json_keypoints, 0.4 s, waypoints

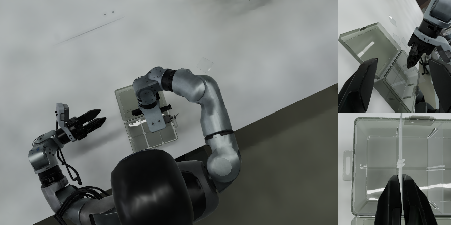R 182 -30 62, -53 5 -84, 7 100 1, 2. L 263 118 138, 15 -97 -21, -61 -26 75, 58. Camera 117 -45 864, 10 -5 -99, -39 -92 1
{"right": {"points": [246.1, -36.1, 163.2, 181.4, -41.2, 61.8, 183.0, -19.6, 62.0]}, "left": {"points": [245.1, 233.9, 163.3, 239.9, 108.0, 167.7, 286.9, 127.9, 109.3]}}

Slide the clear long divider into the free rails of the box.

{"right": {"points": [247.0, -36.6, 152.1, 182.4, -40.2, 50.5, 184.1, -20.3, 50.7]}, "left": {"points": [245.0, 234.0, 163.2, 239.8, 108.0, 167.6, 286.9, 128.0, 109.1]}}
